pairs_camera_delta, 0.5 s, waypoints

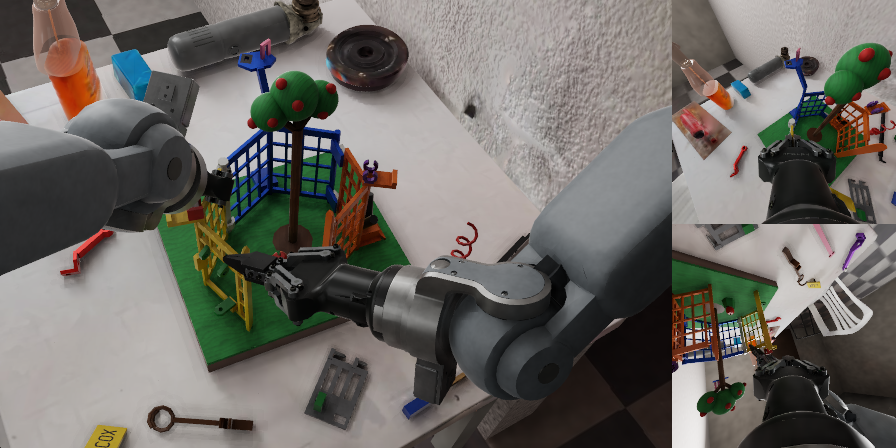R -107 38 705, -86 -18 47, -50 47 -73, 0. L -149 -45 855, 8 2 100, 97 24 -8, 5. Camera 845, 8 -58 -81

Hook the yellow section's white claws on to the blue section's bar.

R: position x=+0 y=+0 z=+0 rotation rx=+0.2 ry=-0.1 rz=-0.2 | L: position x=+12 y=+2 z=+0 rotation rx=+1.7 ry=-10.8 rz=-14.8 grip=-5
